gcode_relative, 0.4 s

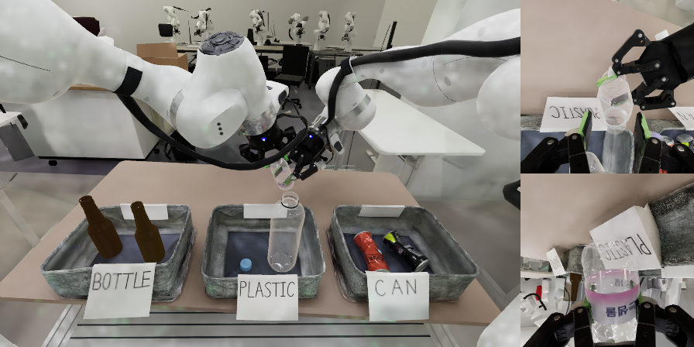R 475 -69 144, -48 65 -60, -74 -66 -13, 44. L 437 -43 231, 44 -32 -84, 4 -92 38, 54. Camera -101 14 560, 82 -3 -57, -1 -100 3

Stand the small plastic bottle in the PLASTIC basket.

T1 G91 G1 X0.0 Y0.0 Z0.0 A0.0 B0.0 C0.0 S4.5
T2 G91 G1 X0.1 Y-0.4 Z-0.5 A0.1 B-0.1 C0.3 S10.2
